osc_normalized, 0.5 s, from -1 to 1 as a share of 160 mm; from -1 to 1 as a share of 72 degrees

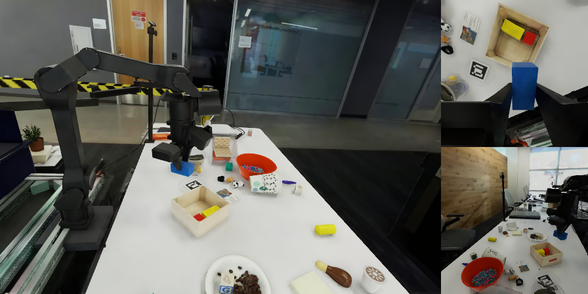R 280 48 184, 6 3 -100, -51 -86 -6, 26. Camera 276 -506 499, 18 89 -41, 98 -15 11

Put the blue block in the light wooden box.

[0.341, 0.065, -0.448, 0.044, -0.007, -0.262, 0.54]
